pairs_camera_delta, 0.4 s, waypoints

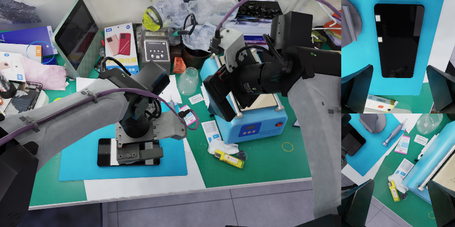R 119 -40 634, -55 -2 84, 64 -65 40, 86. L -100 75 696, 11 47 88, 9 87 -48, 87. Camera 725, 14 -48 -87

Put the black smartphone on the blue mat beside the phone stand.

R: position x=+0 y=+0 z=+1 rotation rx=-0.3 ry=+0.2 rz=+0.0 grip=+1 | L: position x=-4 y=+10 z=+22 rotation rx=-1.5 ry=-9.8 rz=+7.0
